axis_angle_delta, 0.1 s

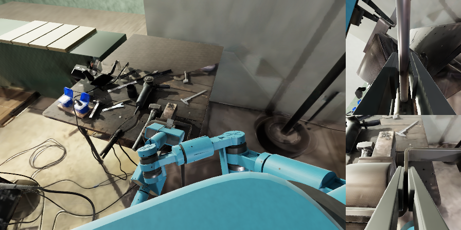R 496 -180 167, 62 -49 -62, -63 -78 -1, 5. L 417 -91 101, 78 -63 0, -37 -46 -81, 11. Base. Head -20 49. Camera 59 -24 789, 62 -22 -75, -34 -94 0

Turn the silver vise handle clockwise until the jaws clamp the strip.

right position: 0.0 0.0 -0.6; gripper: 0.0
left position: 0.0 0.0 0.0; rotation: 0.43 -0.89 0.14 0.9; gripper: 0.5
base: 0.0 0.0 0.0
head: 0.1 -0.1
